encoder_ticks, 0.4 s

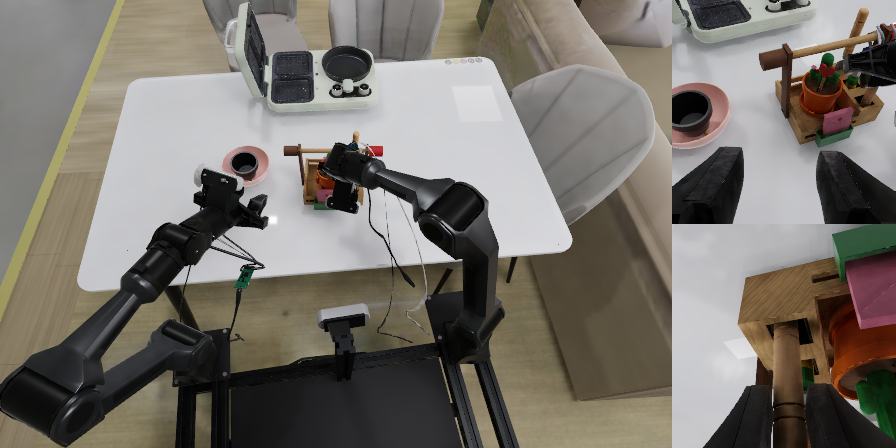R joints 43 111 -86 -32 57 -103, 390 -76 105, 46 -18 -87, 35 94 -1, 16. L joints -25 53 -35 -1 18 1, 267 155 228, 76 -38 -53, -45 -89 -1, 38. Camera -188 3 885, 50 -3 -87, -7 -100 -1
2539,3313,1073,1679,2699,880,16,1764,2648,1645,2037,2252,2059,38

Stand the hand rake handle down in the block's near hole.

2536,3324,1101,1666,2659,908,0,1764,2648,1645,2037,2252,2059,38
